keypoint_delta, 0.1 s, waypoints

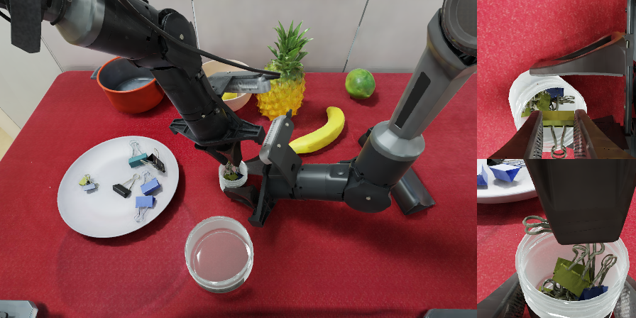R -9 433 268, -84 44 31, 35 1 94, 51. L -16 376 278, 33 94 -2, 86 -31 -40, 18. Camera 458, -1 81 59, 100 1 0

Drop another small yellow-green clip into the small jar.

R500500498501500507498499498 L500499500517495491482507508
